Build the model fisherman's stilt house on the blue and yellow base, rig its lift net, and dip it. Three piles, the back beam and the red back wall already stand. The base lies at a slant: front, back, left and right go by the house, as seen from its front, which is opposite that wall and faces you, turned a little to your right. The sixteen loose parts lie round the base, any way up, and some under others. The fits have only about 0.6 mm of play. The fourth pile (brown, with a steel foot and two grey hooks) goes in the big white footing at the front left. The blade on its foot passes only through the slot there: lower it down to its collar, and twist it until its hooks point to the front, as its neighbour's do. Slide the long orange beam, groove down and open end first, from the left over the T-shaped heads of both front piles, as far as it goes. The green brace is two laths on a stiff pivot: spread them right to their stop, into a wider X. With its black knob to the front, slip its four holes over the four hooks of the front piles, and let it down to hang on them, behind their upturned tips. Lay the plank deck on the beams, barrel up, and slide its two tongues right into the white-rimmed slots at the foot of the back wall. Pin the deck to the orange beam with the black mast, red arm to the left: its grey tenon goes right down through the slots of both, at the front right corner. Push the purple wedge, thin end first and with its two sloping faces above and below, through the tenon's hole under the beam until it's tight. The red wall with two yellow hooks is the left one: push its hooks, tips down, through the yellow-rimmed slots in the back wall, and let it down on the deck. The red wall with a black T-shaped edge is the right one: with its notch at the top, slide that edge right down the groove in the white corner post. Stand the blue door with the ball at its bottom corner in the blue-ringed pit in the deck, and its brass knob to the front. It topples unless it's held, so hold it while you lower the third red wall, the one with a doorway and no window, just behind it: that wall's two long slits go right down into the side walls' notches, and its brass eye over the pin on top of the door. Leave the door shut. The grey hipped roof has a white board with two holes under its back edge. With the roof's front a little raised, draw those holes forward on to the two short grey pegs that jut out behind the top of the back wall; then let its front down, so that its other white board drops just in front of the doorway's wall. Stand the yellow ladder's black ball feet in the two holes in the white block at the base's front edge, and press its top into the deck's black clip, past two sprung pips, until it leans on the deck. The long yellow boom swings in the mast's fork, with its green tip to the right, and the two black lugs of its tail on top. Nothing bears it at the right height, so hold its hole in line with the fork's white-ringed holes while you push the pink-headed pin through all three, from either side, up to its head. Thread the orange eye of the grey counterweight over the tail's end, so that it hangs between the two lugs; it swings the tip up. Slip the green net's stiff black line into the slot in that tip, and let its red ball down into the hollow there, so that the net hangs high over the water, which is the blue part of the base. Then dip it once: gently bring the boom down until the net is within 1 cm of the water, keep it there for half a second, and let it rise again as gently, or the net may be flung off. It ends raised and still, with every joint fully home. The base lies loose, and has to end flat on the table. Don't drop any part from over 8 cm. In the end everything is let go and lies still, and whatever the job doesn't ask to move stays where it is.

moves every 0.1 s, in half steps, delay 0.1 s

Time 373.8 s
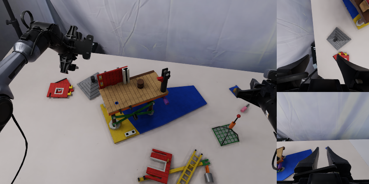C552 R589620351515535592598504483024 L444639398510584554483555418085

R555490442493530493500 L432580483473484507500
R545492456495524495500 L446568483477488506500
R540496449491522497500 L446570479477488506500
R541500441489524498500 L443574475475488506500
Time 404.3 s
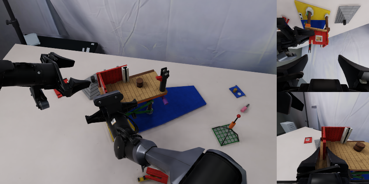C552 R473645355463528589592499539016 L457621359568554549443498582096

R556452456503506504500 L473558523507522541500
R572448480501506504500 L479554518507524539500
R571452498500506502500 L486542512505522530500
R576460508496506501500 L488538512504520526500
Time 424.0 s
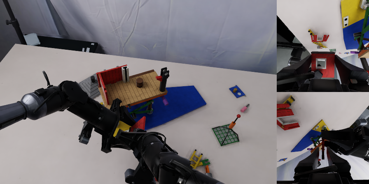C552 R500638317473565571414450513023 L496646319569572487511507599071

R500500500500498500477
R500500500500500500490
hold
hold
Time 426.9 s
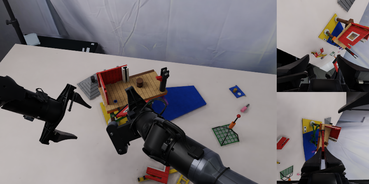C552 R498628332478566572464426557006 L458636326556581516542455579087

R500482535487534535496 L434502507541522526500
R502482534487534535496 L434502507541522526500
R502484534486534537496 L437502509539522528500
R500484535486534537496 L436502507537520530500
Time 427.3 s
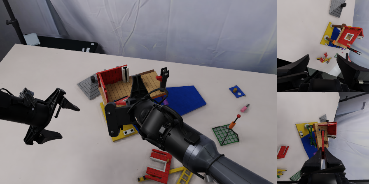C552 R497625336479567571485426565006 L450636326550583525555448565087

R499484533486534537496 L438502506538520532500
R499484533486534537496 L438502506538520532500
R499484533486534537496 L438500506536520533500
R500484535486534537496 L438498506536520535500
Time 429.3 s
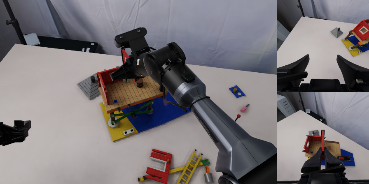C552 R494616363470571564589495546006 L412633323501571570600498500087

R503508518489516522496 L488492504503498506500
R500514510496508511496 L492492503
R499514506 L495494505
R499514504 L494494503
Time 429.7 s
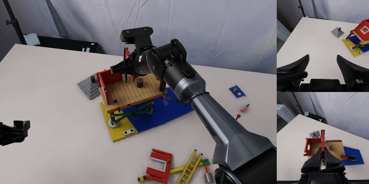C552 R495618365468572562593510537006 L411633324499571571600500501087

R498516502 L496494503
R498512502 L498496502
R498502502501502504496
R498494502
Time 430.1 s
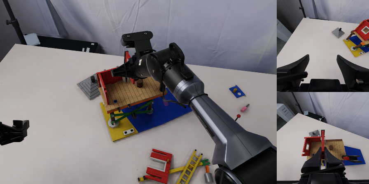C552 R495621365468572562593510536006 L411633324499570571600501501087

R501492504
R501490506
R501490506505500503496
R501490506
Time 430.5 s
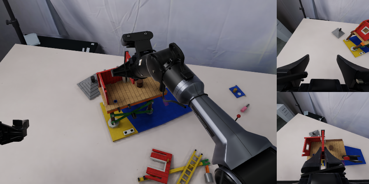C552 R495621365468572562593510536006 L411632324499570571600501501087

R501490506
R503492506
R503492504
R503492506
R503494504
R502494502
R502496500
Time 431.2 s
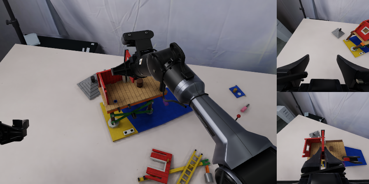C552 R495621366467571563593511535006 L411632324498570571600501501087

R502496500
R502496500
R500496500
R500496498
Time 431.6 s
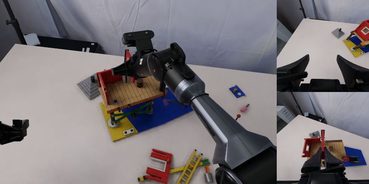C552 R495621366467571563593511536006 L411632324498570571600501501087

hold
hold
hold
hold
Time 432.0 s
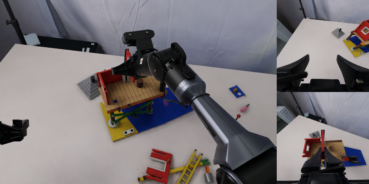C552 R495620366467570563593511536006 L411632324498570571600501501087

hold
R498508502
R499514504
R499518504498502500496
R499518504
R499516504
R499514504
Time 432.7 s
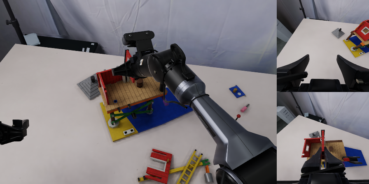C552 R495621366467570563593511536006 L411632324498570571600501501087

R494510501498498500496
R489508498
R489508498
R490508500
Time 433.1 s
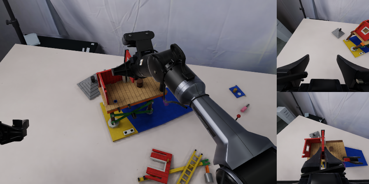C552 R495621366467570563593512536006 L411632324498570571600501501087

R489508498500498500496
R490508500
R492508499
R492506499
R492508499
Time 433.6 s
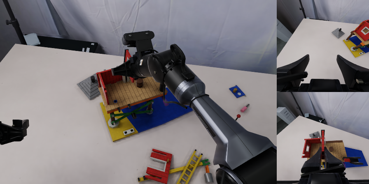C552 R495621367466570564593512536006 L411632324498570571600501501087

R494506499
R496506501
R498506500
R498504500
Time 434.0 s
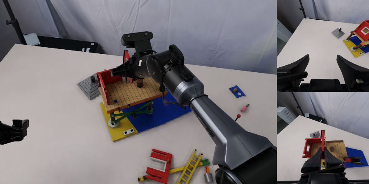C552 R494621366466570563592512536006 L411632324498570571600501501087

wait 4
R509506505500502498496
R516512510
R513510508
R511510506
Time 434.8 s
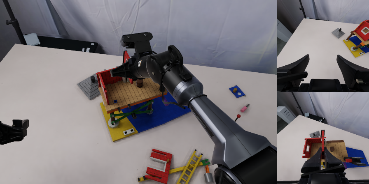C552 R494622367466570563592512536006 L411632324498570571600501501087

R505504503
R498498498500500500496
R498498498
R496496499
R498500498
R500504500
R500504500
R500504500
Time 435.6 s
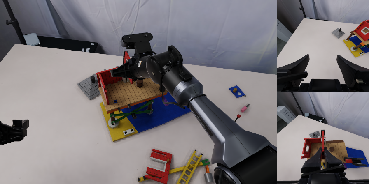C552 R494623367466570563592512536006 L411632324498570571600501501087

R506506501
R511506502
R511506502
R511506502
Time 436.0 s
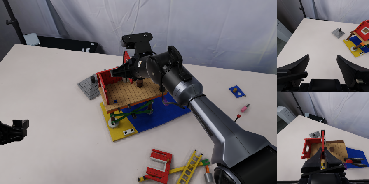C552 R494623367466570563592512536006 L411632324498570571600501501087

R511506502
R513506504
R513506504
R511506502
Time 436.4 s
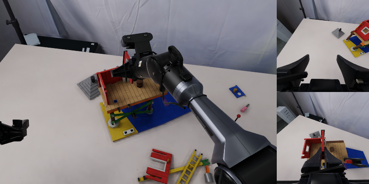C552 R494623367466570563592512537006 L411632324498570571600501501087

R508508501500502498496
R506510501501500496496
R502510500503500491496
R498510498504500485496
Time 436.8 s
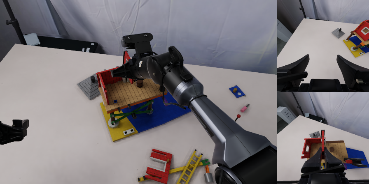C552 R494623367466569563592512537006 L411632324498570571600501501087

R495512497505500483496
R495514497505502481496
R495516497504502485496
R498518498502502488496
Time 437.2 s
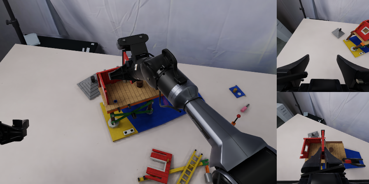C552 R493623367471569566593503537006 L411632324498570571600501501087

R500518500499500492496
R500518498497500494496
R502518498
R502518498
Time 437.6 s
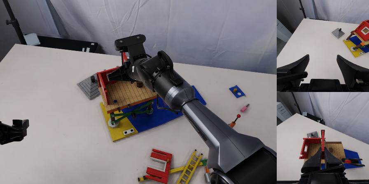C552 R493623367473568568593501537006 L411632324498570571600501501087

R502518498
R502518498
R502516498
R502516500
R502516500
R502514498
R502514498
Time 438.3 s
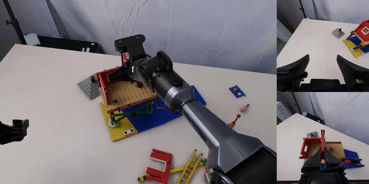C552 R493623367473568568593500537006 L411632324498570571600501501087

R502514500
R502512498
R502512498
R502512498
R502512498
R502510500
R502510500
R500510500
R500508498
R500508498
R502508498
R502508500
R502508500
R502508498
R500508498
R500508498
R502508498
R502506498499500496496
R502502498501500492496
R502500498500500490496
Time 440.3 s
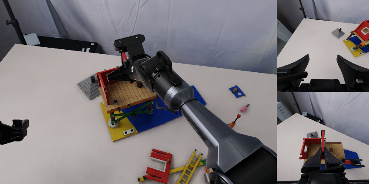C552 R492623367473568568593499537006 L411632324498570571600501501087

R502498498500502488496
R502496498500502488496
R503494495502502488496
R503492495502500489496
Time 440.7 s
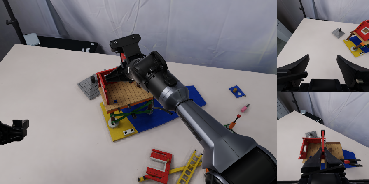C552 R492623367478569569593493537006 L411632324498570571600501501087

R503490495502500489496
R506490497501502492496
R506490497
R506488497
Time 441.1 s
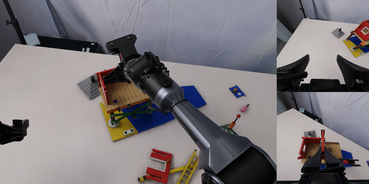C552 R491623367481569569592487538006 L411632324498570571600501501087

R506486497502500502496
R506486497
R504486497
R505488495
R505488495
R506488497
R505488495
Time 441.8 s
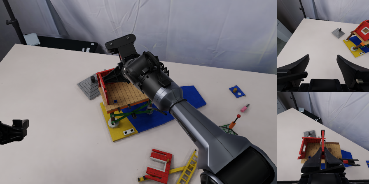C552 R491623367482570569592487537006 L411632324498570571600501501087

R506488497
R504488497
R504488497
R504488497
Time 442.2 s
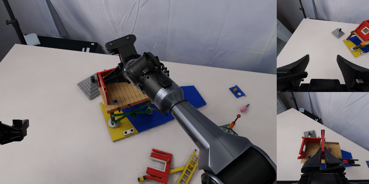C552 R491623366481569570592487538006 L411632324498570571600501501087

R502488500
R502490500
R500490500
R500490502
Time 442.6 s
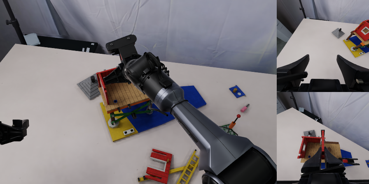C552 R492623366482570569592487537006 L411632324498570571600501501087

R496488503
R496488503
R496488503
R496490503
R496490503
R501490506505502503496
R504492510505502505496
R503494508505502503496
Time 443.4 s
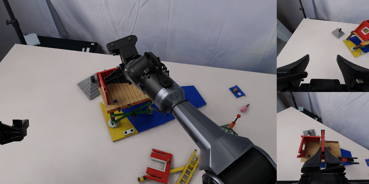C552 R492623366483571569592487537006 L411632324498570571600501501087

R503494508507500503496
R499494506
R494494503
R494492503
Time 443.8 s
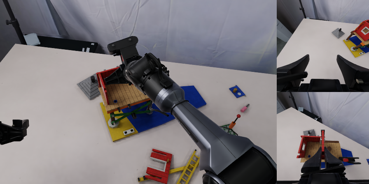C552 R492624366482570569593488536006 L411632324498570571600501501087

R492490503504498499496
R492490501506496499496
R490490502506496499496
R490490502
R490490502
R492490503504498501496
R497488505505498503496
R499490504501498508496
R501492506500498514496
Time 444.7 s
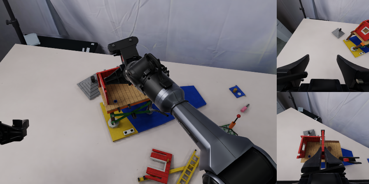C552 R492624366482571569593489535006 L411632324498570571600501501087

R505492507499498518496
R508492509499498518496
R505490507500498514496
R503490508504498510496
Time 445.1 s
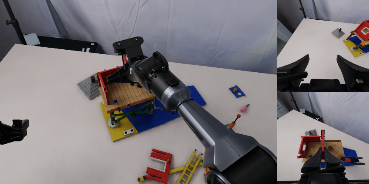C552 R493625366477571566593497536006 L411632324498570571600501501087

R503490506505500507496
R501488506505500505496
R501486506505500503496
R501486506505500503496
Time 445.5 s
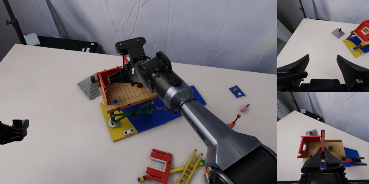C552 R493626366475571566593500536006 L411632324498570571600501501087

R501486506505500503496
R501486506
R501486506
R501488504
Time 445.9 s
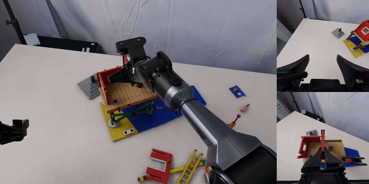C552 R493626366474571566593501536006 L411632324498570571600501501087

R501490504
R501490504
R501492504
R501494504
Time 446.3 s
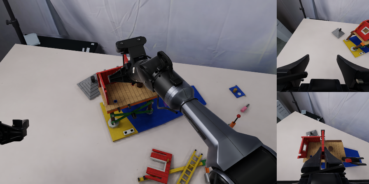C552 R493625366474571566593501536006 L411632324498570571600501501087

R501494504
R501494504
R501494504
R501494504
R501494504
R501494504
R500494502
R500494502
R500496502
R500496502
R500496502
R500496502
R500496502
R500500502500500500496
R498502502498500498496
R498508502
R498514502
R496528503498498498496
R494540501
R494552501
R493564497495498495496
R495576495493498493496
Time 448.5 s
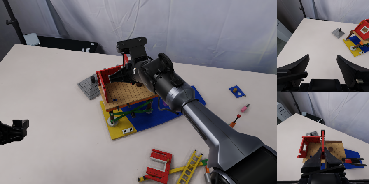C552 R493625368472568568593501536006 L411632324498570571600501501087

R495582493491498493496
R496582488487498492496
R496586488486498488496
R496592487484496487496
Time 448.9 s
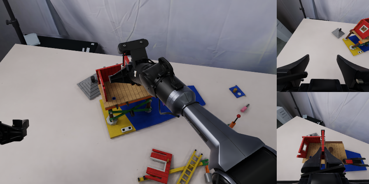C552 R493626368471564571593503535006 L411632324498570571600501501087

R498598486484496487496
R497602484481496485496
R497606484481496485496
R497612482481496483496
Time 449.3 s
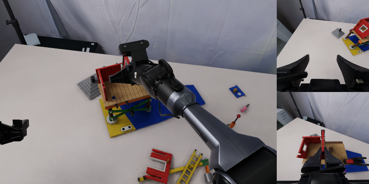C552 R493626369470562572594504535006 L411632324498570571600501501087

R499612482481496483496
R499610480479496481496
R498610478478494479496
R500610478476494480496
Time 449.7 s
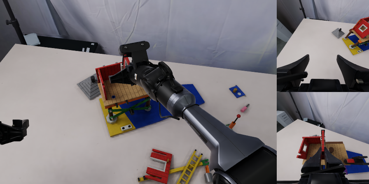C552 R493627370469560574594506535006 L411632324498570571600501501087

R500610478476494480496
R500608478476494478496
R500608478476494478496
R500608478476494478496
R500608478476494478496
R500608478476494478496
R500608478476494478496
R500610478476494478496
R500610478476494478496
R500608478476494478496
R500500500500500500496
hold
R500512498
R500512498
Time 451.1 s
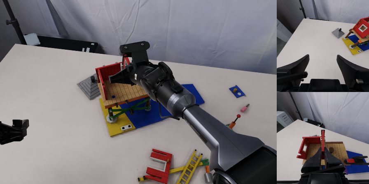C552 R493627370469560574594506535006 L411632324498570571600501501087

R498512498495498495496
R495512497493498493496
R495512497493498493496
R495512497493498493496
R493512497493498493496
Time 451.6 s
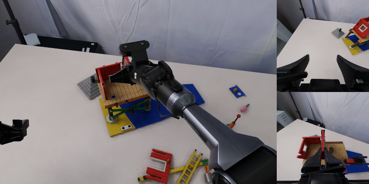C552 R493626370469561573594506535006 L411632324498570571600501501087

R493512497493498493496
R495512497493498493496
R493512497493498493496
R493514497491500493496
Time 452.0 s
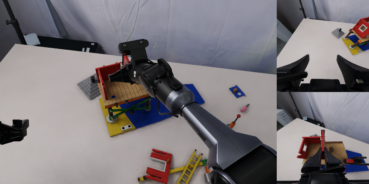C552 R493626370470562572594505535006 L411632324498570571600501501087

R493514495491500493496
R493514495493500493496
R495514495493498495496
R495512495493498495496
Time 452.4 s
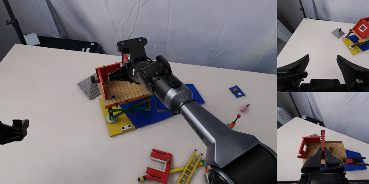C552 R492626370472564571594503534006 L411632324498570571600501501087

R495512495493498495496
R495512495493500495496
R495512495493500497496
R495512495491500497496
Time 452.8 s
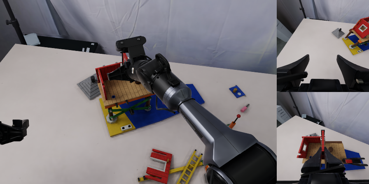C552 R492626370473566570594502535006 L411632324498570571600501501087

R495512495493500495496
R495510495493500495496
R497508496493500495496
R499502496493500497496
